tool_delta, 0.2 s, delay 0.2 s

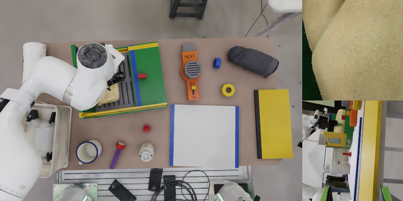R 669 813 -158, -90 6 42, 11 99 9, 56. L -192 767 121, -14 99 -2, 98 14 15, 73. Camera 845, -1 100 6, 100 1 0

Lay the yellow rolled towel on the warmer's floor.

R485506492503507508493 L500500500500500500460
